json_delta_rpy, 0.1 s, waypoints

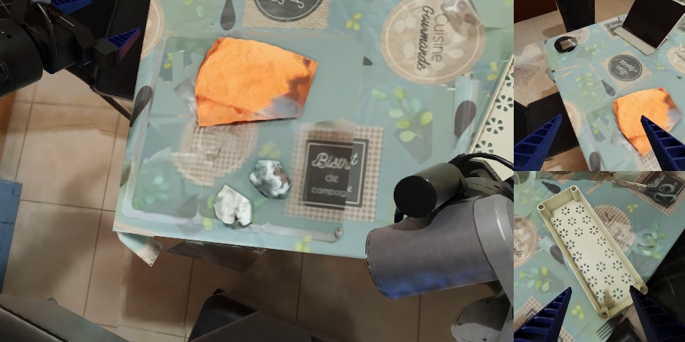R 381 -290 176, 47 -29 -83, -56 -83 -2, 78. L 439 330 237, 78 -19 -59, -24 -97 -1, 103. Camera 220 -149 858, 11 26 -96, 37 -90 -20

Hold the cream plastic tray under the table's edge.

{"right": {"position": {"x": -10.8, "y": 3.2, "z": -14.1}, "rotation": {"roll": -1.1, "pitch": 0.4, "yaw": -8.9}, "grip": 0.70}}
